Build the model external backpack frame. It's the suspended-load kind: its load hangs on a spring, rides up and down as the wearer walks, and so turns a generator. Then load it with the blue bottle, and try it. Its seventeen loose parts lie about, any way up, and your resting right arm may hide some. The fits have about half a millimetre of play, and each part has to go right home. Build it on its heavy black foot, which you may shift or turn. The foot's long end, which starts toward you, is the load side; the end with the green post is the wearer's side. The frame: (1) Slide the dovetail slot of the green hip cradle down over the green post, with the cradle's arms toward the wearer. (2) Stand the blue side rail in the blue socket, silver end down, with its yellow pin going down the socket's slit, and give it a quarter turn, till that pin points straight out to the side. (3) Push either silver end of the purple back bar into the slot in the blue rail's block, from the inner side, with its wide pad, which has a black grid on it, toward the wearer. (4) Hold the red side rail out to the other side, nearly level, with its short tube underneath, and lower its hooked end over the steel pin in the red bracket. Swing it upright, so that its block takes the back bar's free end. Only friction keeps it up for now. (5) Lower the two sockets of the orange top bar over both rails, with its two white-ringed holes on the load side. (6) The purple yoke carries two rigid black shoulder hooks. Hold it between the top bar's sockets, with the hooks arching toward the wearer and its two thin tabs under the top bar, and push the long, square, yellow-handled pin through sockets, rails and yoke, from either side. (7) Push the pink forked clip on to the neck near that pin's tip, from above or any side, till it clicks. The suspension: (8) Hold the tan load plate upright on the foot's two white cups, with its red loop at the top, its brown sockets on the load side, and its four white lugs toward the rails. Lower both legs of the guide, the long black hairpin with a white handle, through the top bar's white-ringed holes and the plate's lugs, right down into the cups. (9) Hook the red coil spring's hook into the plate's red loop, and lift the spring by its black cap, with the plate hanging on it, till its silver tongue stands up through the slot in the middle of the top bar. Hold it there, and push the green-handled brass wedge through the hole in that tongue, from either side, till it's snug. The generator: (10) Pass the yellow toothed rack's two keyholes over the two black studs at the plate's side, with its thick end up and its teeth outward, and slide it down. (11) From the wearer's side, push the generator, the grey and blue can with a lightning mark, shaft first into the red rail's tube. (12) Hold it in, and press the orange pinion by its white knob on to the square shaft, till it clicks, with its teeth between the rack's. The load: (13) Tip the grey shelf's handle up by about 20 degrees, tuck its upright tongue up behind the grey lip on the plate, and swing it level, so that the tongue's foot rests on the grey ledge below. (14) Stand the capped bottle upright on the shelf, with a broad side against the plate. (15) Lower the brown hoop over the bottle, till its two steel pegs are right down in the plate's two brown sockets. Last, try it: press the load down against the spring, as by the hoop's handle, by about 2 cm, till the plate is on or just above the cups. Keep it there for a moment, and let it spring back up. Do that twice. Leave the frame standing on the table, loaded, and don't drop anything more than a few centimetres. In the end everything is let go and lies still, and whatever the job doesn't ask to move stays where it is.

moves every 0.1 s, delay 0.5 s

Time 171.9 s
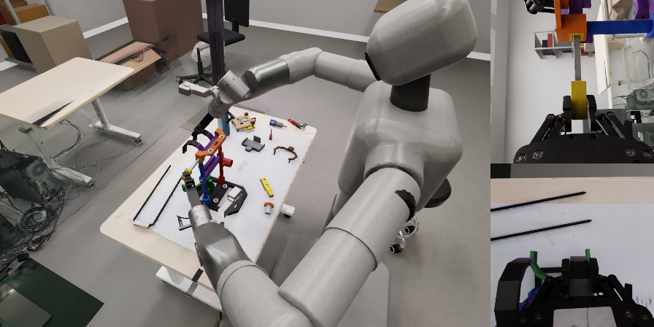C544 R454648439444580523540501592020e555596471 L455649390462499592498600500016e514601275

R501502501
R501502501
R501502501
R501502500
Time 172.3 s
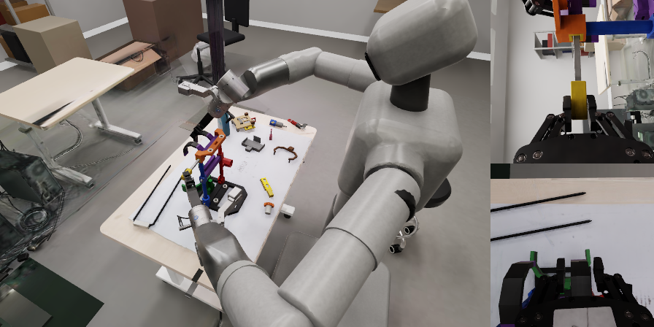C544 R454647439444580523540501592030e555596470 L456649390462499592498600500016e514601275

R501502500
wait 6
L501500502
L502500504
L503500506
L504500507
L504500507
L504500507
L503500507
L503500507
L504500507
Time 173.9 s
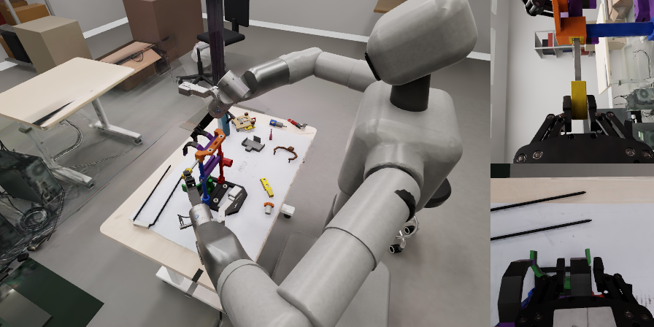C544 R455648439444580523540501592030e555596470 L456649391461499592498600500016e514601275

L504500507
L504500507
L504500507
L504500506
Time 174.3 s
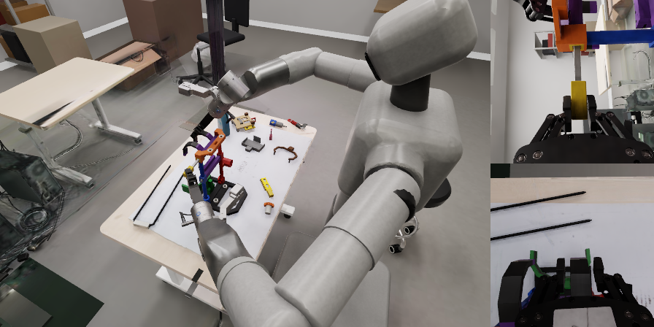C544 R455648439444580523540501592030e555596470 L457649393461499592498600500016e513602276

L503500504
L502500502
L502500502
L502500502
